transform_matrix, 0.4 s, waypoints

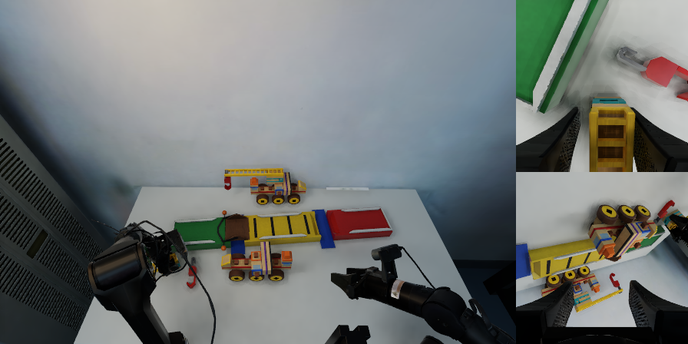R 166 -124 212, 53 60 -60, -40 80 45, 54. L 287 386 28, 14 -23 -96, -85 -52 0, 46. Camera -112 80 872, 70 2 -72, 1 -100 -1
right matrix: -0.747 -0.399 0.531 0.166 0.002 0.799 0.602 -0.124 -0.664 0.450 -0.596 0.212; gripper: 0.054
left matrix: 0.503 -0.852 0.142 0.287 -0.822 -0.523 -0.227 0.386 0.268 -0.002 -0.963 0.028; gripper: 0.046

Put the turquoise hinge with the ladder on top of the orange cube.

right gripper: 0.053
left matrix: 0.501 -0.855 0.137 0.286 -0.825 -0.519 -0.224 0.385 0.263 -0.001 -0.965 0.024; gripper: 0.000
